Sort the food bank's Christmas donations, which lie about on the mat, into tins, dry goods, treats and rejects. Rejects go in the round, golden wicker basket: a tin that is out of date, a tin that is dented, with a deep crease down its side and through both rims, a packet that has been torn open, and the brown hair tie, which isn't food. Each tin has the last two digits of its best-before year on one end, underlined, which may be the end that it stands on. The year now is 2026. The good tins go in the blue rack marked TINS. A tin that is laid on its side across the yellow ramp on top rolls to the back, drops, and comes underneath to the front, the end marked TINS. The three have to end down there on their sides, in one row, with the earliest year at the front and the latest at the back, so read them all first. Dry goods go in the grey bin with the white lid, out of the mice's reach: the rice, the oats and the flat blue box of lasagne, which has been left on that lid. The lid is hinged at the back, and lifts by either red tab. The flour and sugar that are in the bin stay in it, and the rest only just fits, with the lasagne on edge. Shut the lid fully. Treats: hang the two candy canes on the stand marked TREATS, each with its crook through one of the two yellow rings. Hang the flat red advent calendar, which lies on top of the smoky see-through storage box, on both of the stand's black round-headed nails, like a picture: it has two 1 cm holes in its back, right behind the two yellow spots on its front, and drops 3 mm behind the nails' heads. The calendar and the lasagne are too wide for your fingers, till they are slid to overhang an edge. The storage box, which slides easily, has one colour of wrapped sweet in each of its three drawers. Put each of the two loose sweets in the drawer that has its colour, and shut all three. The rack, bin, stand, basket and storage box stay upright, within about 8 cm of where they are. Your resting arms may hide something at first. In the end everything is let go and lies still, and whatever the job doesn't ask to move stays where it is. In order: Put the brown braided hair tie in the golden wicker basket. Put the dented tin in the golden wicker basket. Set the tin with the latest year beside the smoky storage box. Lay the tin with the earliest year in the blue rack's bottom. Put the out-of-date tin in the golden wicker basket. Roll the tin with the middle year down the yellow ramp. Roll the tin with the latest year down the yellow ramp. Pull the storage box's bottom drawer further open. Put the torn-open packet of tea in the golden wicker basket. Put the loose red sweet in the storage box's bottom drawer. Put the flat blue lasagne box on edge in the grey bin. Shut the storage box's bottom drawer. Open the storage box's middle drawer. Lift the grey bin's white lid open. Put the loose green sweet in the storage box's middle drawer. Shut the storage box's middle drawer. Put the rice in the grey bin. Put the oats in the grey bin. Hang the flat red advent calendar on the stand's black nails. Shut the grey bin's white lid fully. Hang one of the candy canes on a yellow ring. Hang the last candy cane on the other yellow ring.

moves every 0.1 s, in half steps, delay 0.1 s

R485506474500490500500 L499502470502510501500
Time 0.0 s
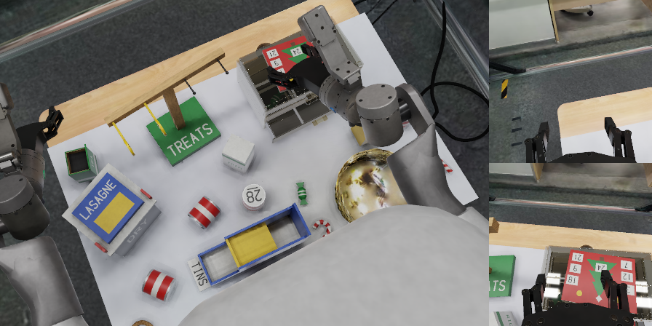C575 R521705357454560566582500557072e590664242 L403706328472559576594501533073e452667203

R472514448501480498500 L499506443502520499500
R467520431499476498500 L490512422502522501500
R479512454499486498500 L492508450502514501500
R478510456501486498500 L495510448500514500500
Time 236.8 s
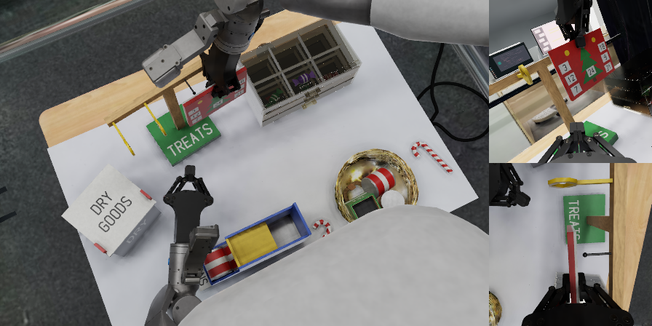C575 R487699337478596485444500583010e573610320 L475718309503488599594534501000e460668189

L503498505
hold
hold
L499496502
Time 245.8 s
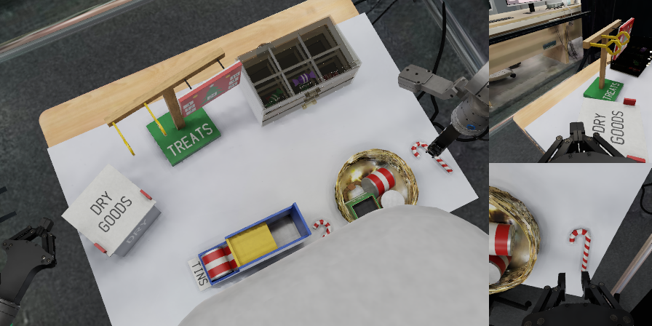C575 R598733321502600495570502572021e632603289 L417707281532520593595500467000e416633170

R531516493499508496500
R526514491499506498500
R521512494499506498500
R517510491
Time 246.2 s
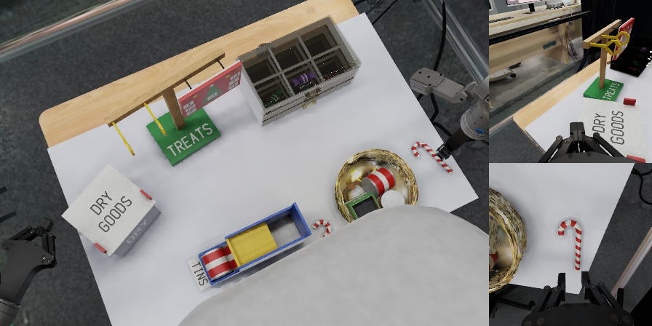C575 R604736321503600495574501568021e632604289 L417707281532520593595500467000e416633170

R517510493499504498500
R517510493
R516510495501504498500
R512506495
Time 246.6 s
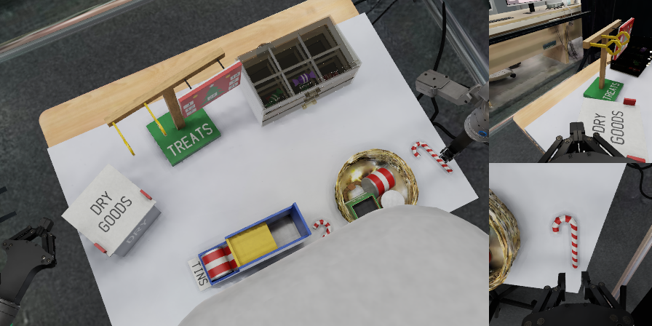C575 R606738320504600495576501565021e632604289 L417707281532520593595500467000e416633170

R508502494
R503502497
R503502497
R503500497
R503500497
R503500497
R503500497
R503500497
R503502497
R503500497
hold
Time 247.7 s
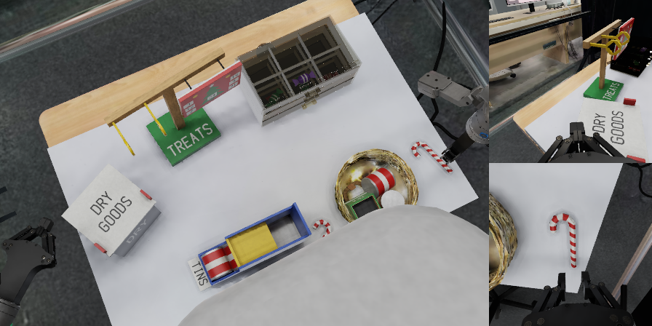C575 R607738320504600495576500565021e632604289 L417707281532520593595500467000e416633170

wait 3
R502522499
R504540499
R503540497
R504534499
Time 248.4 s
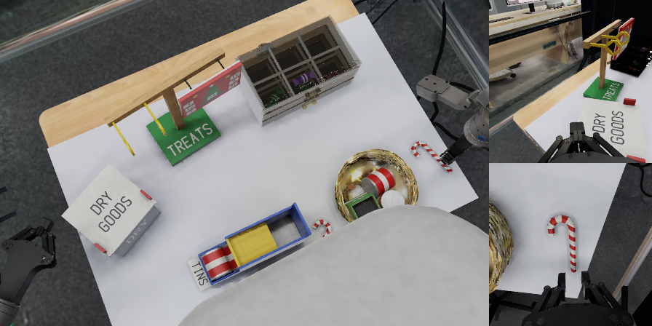C575 R608743319504600495576500565021e631607290 L417707281532520593595500467000e416633170

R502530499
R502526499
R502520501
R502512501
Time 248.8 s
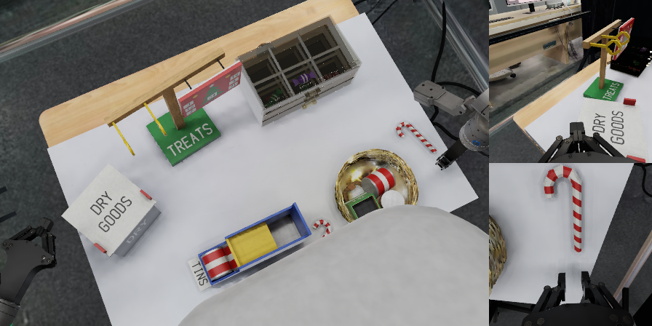C575 R608748319504600495576500565021e629611292 L417707281532520593595500467000e416633170

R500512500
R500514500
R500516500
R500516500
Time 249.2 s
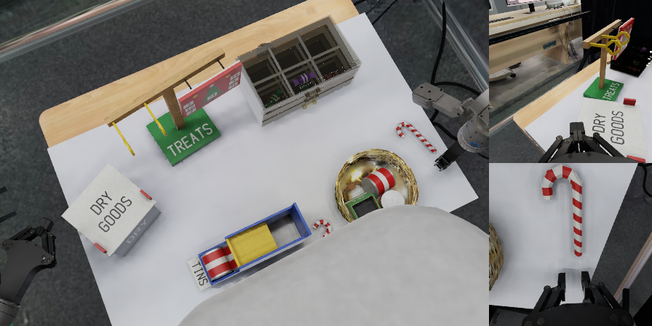C575 R609750319504600495576500565021e628612292 L417707281532520593595500467000e416633170

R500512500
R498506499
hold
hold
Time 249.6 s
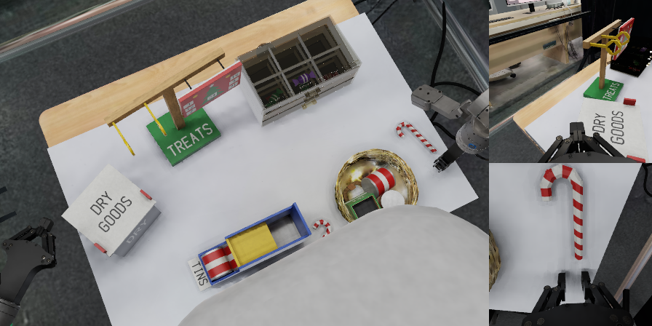C575 R609752319505600494576500565021e627614293 L417707281532520593595500467000e416633170

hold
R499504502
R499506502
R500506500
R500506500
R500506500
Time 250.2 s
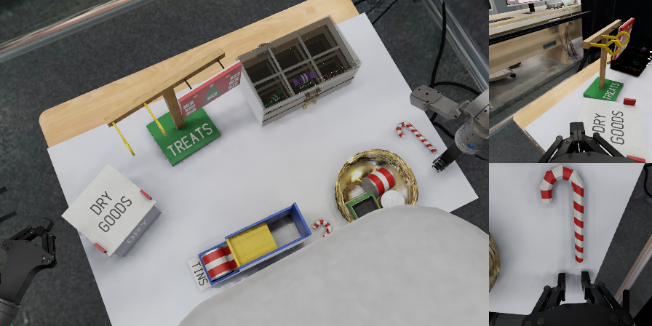C575 R608753319504600495576500565021e627614293 L417707281532520593595500467000e416633170

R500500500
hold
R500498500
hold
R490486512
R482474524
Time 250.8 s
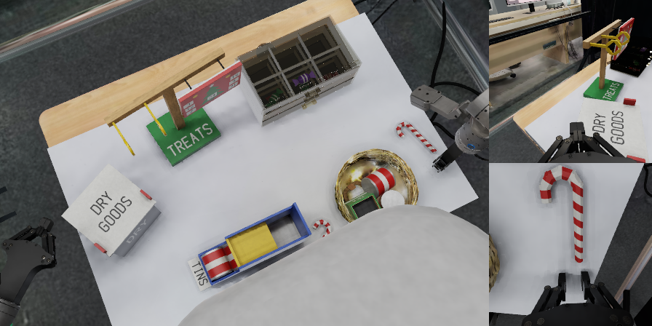C575 R608752319505600494576500565020e626614293 L417707281532520593595500467000e416633170

R475478540
R475490542503500503500
R476498537
R483498528
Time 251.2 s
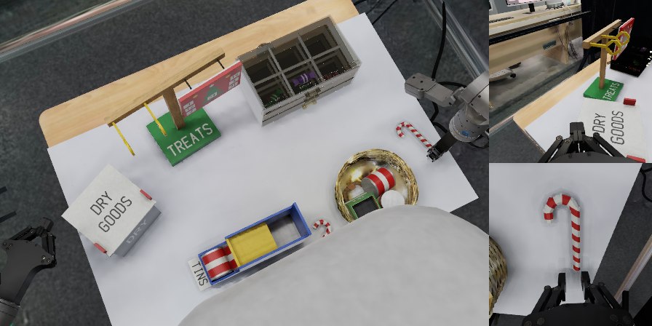C575 R605750325504600494576501565020e626614294 L417707281532520593595500467000e416633170

R487498523
R490502518
R491506516
R492508514
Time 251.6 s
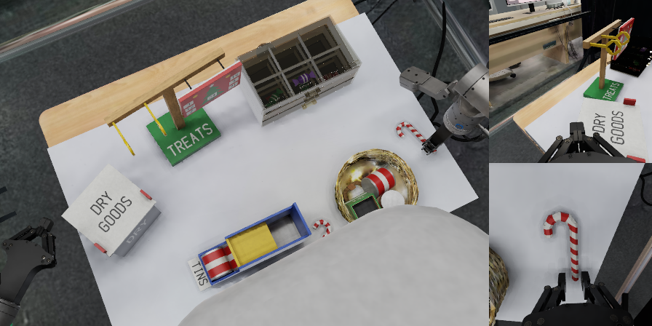C575 R602750328504600495576501565020e624616296 L417707281532520593595500467000e416633170

R492508514502500501500
R493508515
R495506511
R496502507
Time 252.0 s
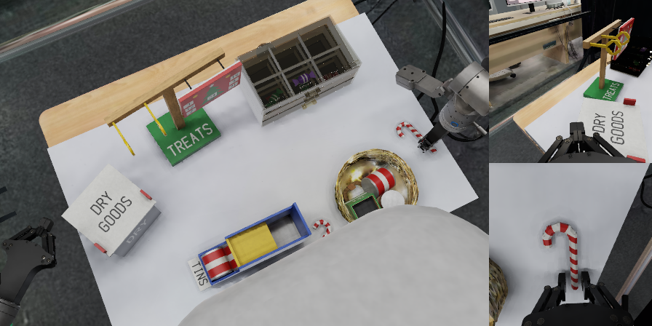C575 R601752330504600495576500565020e622617297 L417707281532520593595500467000e416633170

R496500505
R499498504
R499498504
R499498504
R499498504
R499498504
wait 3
R499502502
R499504502
R500506500
R499506498
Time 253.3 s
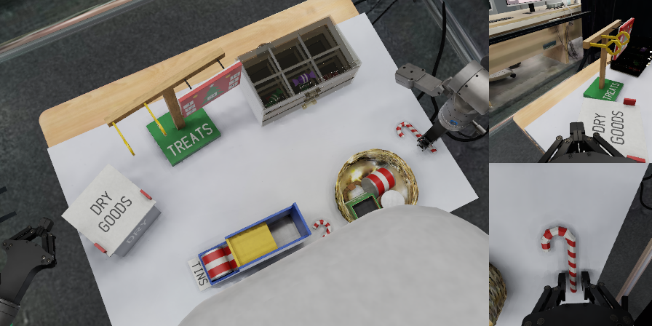C575 R601752331503600496576500565020e622618297 L417707281532520593595500467000e416633170

R501508498
R501508498
R501508496
R501508496
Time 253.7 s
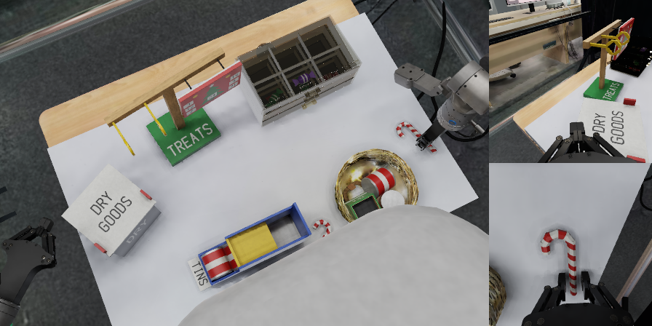C575 R601753331503600496576500565020e621618297 L417707281532520593595500467000e416633170

R500500500
hold
R501494498
R501496498
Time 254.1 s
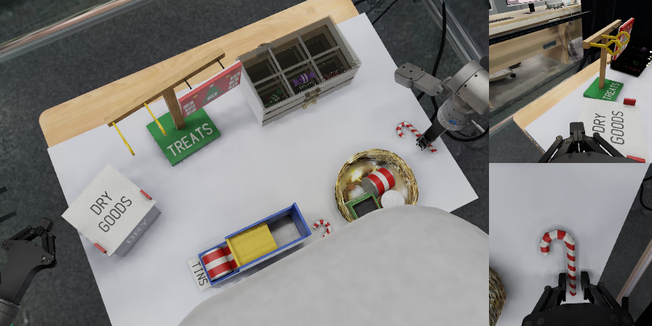C575 R601753331503600496576500565020e621618297 L417707281532520593595500467000e416633170

hold
hold
hold
hold
R501502498
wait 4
R500502500500500500480
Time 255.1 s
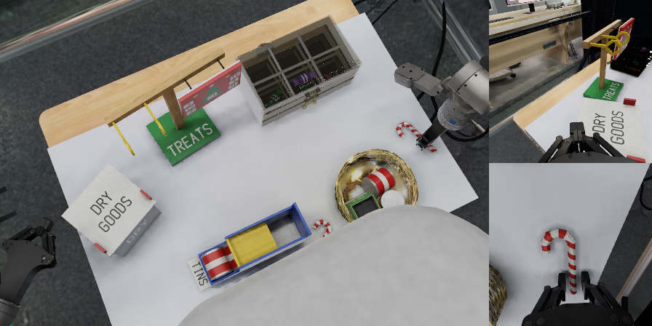C575 R601752331503600496576500565020e621618297 L417707281532520593595500467000e416633170

R500502500500500500480
R501502498500500500489
R501500498500500500493
R501500498500500500493
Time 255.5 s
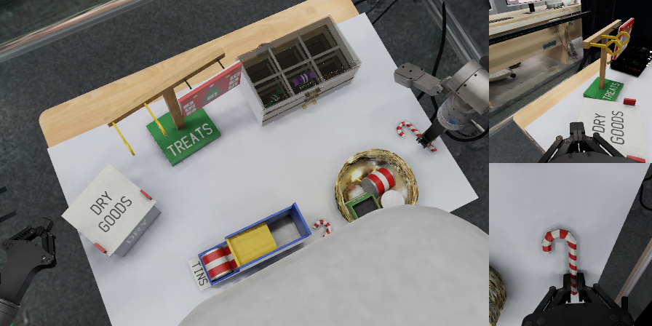C575 R601752331503600496576500565008e622617297 L417707281532520593595500467000e416633170

R501500498500500500493
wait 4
R492456498499502504493
R487410496500504506493
R461416505504508514493
R435448499504512520493
R429466493504512522493
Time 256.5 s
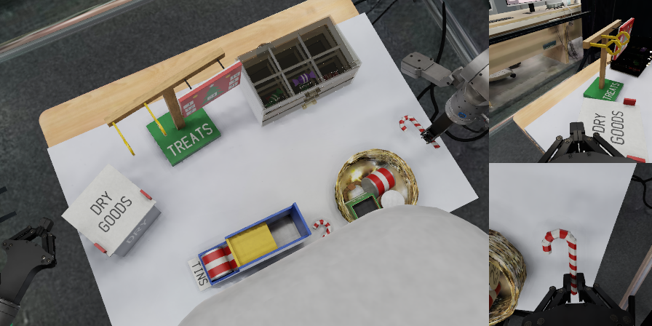C575 R596740329497600496579505561008e628609294 L417707281532520593595500467000e416633170

R433470492506512523493
R432474490504512522493
R433478488502512521493
R431478492504512522493
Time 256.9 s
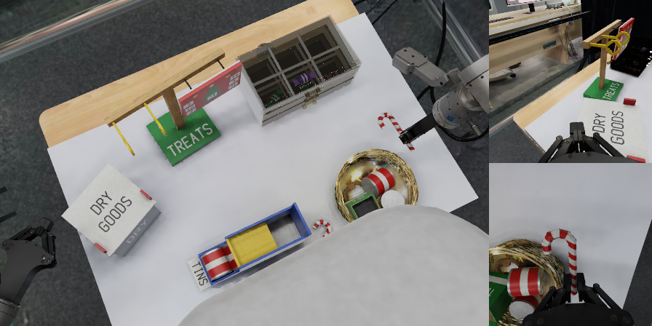C575 R582734327480598499582517554008e630606291 L417707281532520593595500467000e416633170

R432478490504514522493
R433478488504512522493
R433478488504512522493
R433476488502514521493
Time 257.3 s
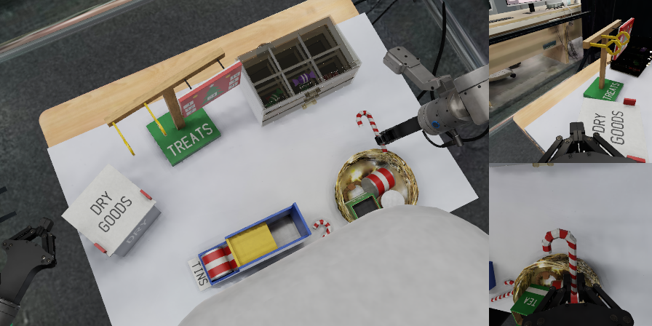C575 R568730325465594505584529547008e631606290 L417707281532520593595500467000e416633170

R435478488502512521493
R432478490504512522493
R429478487504512522493
R429478485502512521493e500518494
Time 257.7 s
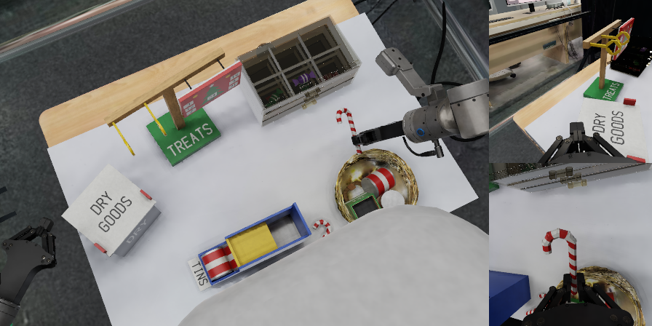C575 R554725324452587511582541539008e631606290 L417707281532520593595500467000e416633170

R430480483502512521493e500522494
R430482483501514523493
R431482481501512523493
R427482486503512524493
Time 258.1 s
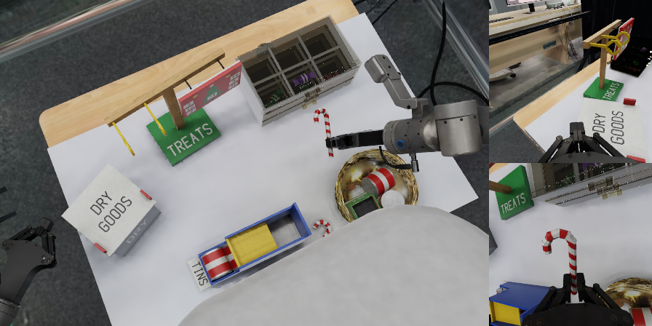C575 R541721321440578518579553532008e631610289 L417707281532520593595500467000e416633170

R425482485503512524493
R428484482502510521493
R428484482502512521493
R426484484503514524493
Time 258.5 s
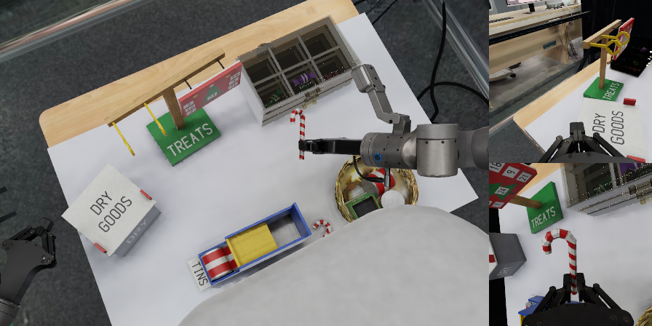C575 R527718319431567526572564527008e628616290 L417707281532520593595500467000e416633170

R427486484501512523493
R429488485501512523493
R430488489503512524493
R431490485502512521493e474562482
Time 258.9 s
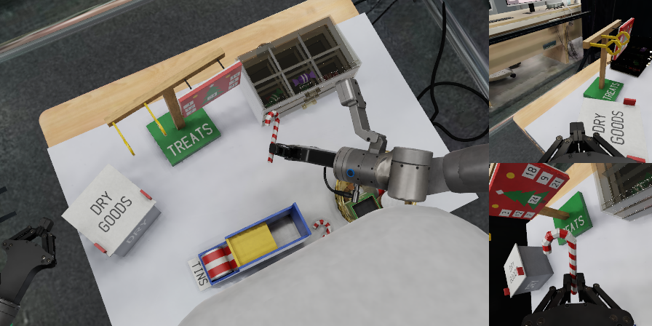C575 R512715316423554534563575522008e623626290 L417707281532520593595500467000e416633170

R432490490502512521493e470564476
R430488489503514524493
R433490488504514522493
R431490485502512521493
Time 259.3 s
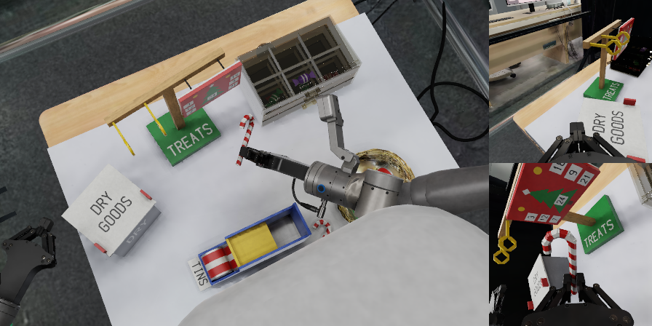C575 R499712314419541542552584518008e617638286 L417707281532520593595500467000e416633170

R428488489503512524493
R432488490504514522493
R433490488502514521493
R428488489503514524493
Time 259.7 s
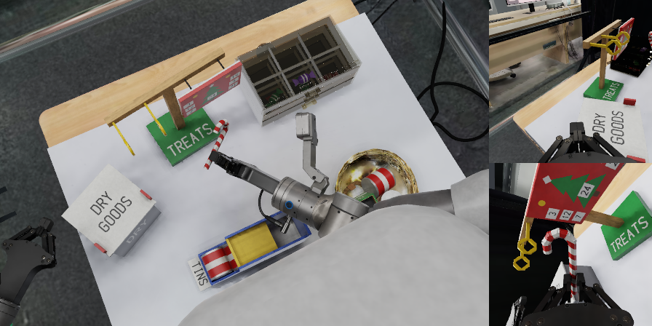C575 R485710311418527551540591515008e607650281 L417707281532520593595500467000e416633170

R432488490504514522493e438554450
R438492498501510517493e441544455
R450496508500510515493
R457494512503508511493
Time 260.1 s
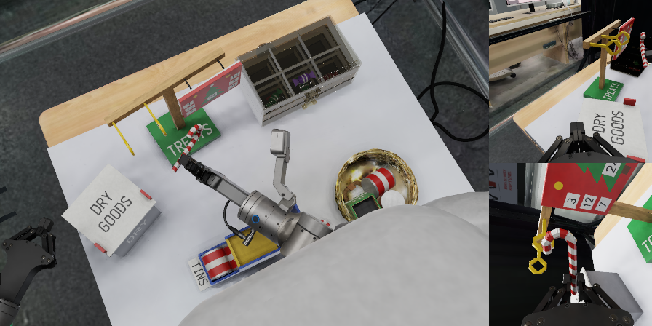C575 R472707310420515558527595514008e595659273 L417707281532520593595500467000e416633170

R464496508501506509493
R479498506501504504493
R487498515
R490498520
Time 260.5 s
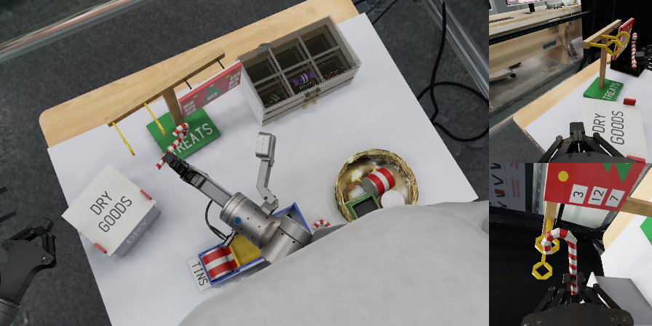C575 R466707310421511560523596514008e588662270 L417707281532520593595500467000e416633170

R487496521
R488498517
R488498517
R488498517
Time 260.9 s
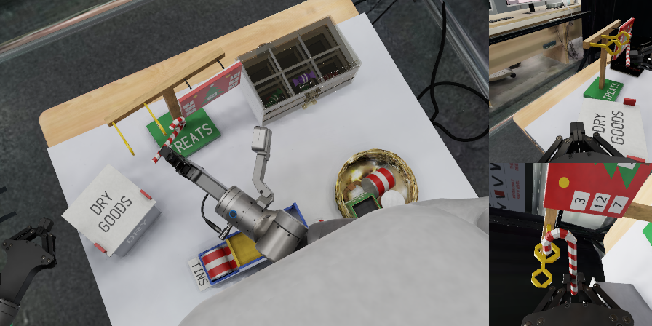C575 R465707313421510561523596514008e587662271 L417707281532520593595500467000e416633170

R488496517
R492498512
R496498507
hold
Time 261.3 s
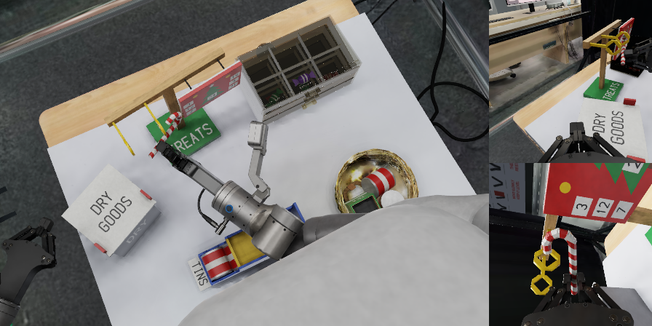C575 R463707315421510561523596514008e585662272 L417707281532520593595500467000e416633170

R499498504
R499498504
R499498504
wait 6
R492502500498506499493
R484502497496514499493
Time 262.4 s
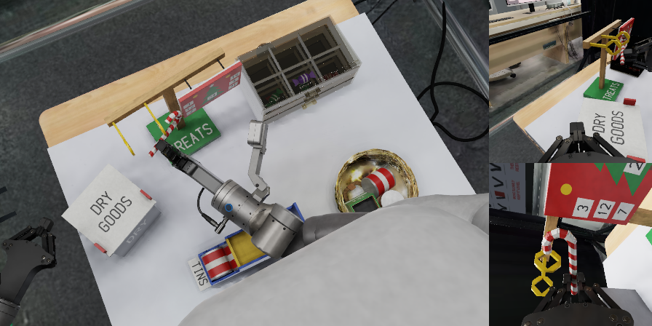C575 R463707316422510561524596514008e584662272 L417707281532520593595500467000e416633170

R479502485498510499493
R480506477
R489514482509498492493
R494514486517498486493
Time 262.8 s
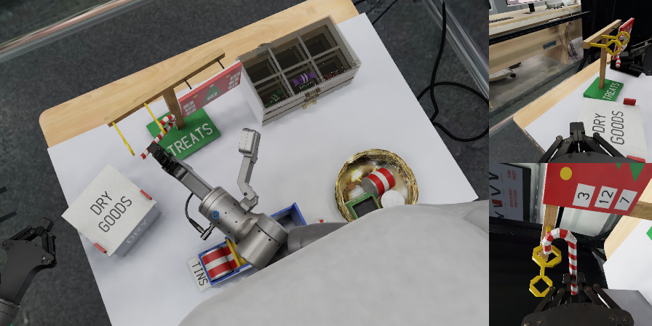C575 R459707314425511565525596512008e580664270 L417707281532520593595500467000e416633170

R501514496523498480493
R502512501528496477493
R505510506531494474493
R508512507531496474493
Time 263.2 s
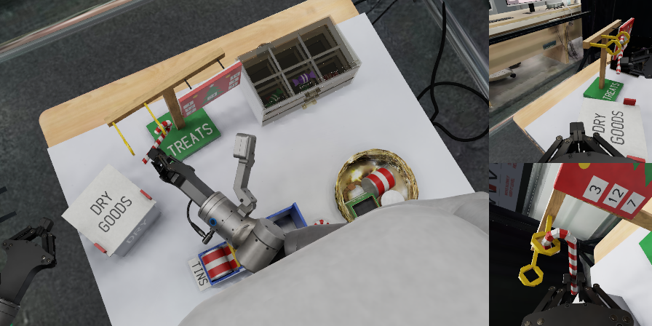C575 R460710313426511566539588528008e577663272 L417707281532520593595500467000e416633170

R510510509531496474493e500498508
R510510507531496474493e501498502
R515512511528498475493
R514512510528496475493
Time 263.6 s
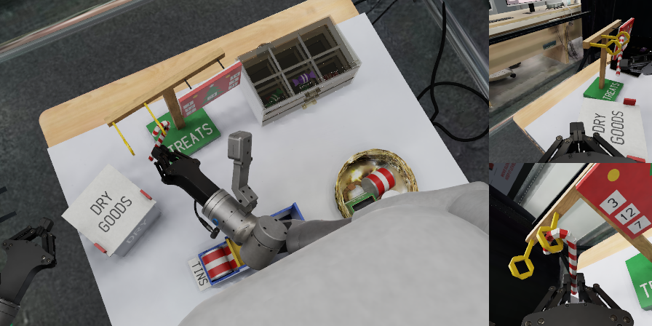C575 R461712315426511566553571547008e576662275 L417707281532520593595500467000e416633170

R511506512528496477493
R509506511525496478493
R508506507520496483493e507500498
R508508507517498484493e506502494
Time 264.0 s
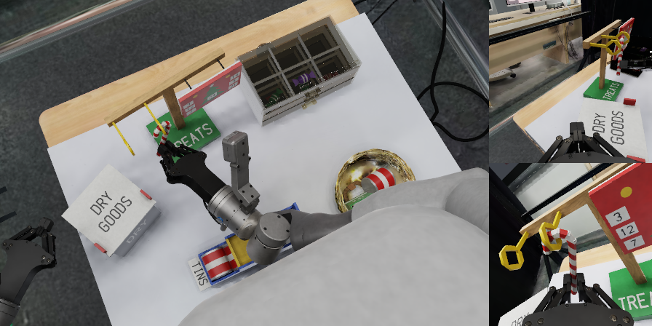C575 R463713317426510566561552560008e576661279 L417707281532520593595500467000e416633170

R512514508517500484493
R509512505514498488493
R504506501506498494493
hold
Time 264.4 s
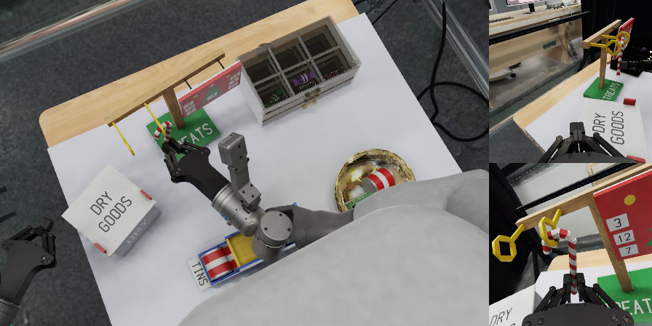C575 R465715319426510567565540565008e576661278 L417707281532520593595500467000e416633170

hold
hold
R501500498500500500517
R501500498500500500517
R499500498500500500514
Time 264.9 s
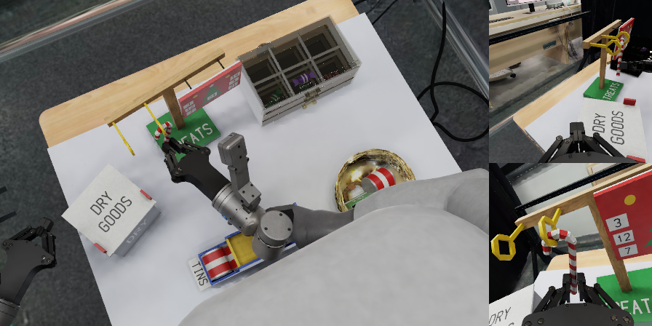C575 R465715319427510567565539565016e576661279 L417707281532520593595500467000e416633170

hold
hold
hold
hold
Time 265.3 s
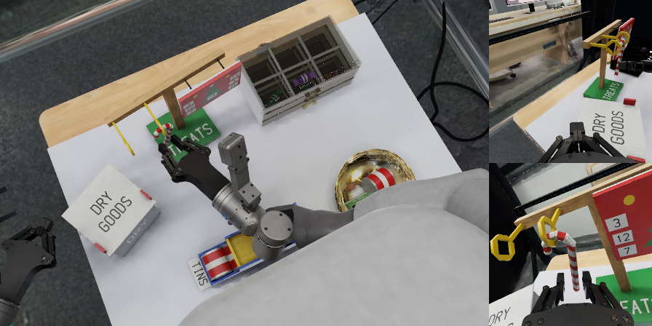C575 R465715319427510567565539565024e577661278 L417707281532520593595500467000e416633170

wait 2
R520498477
R539498455
R534504462
R538504466502492494500
R550498461504484489500
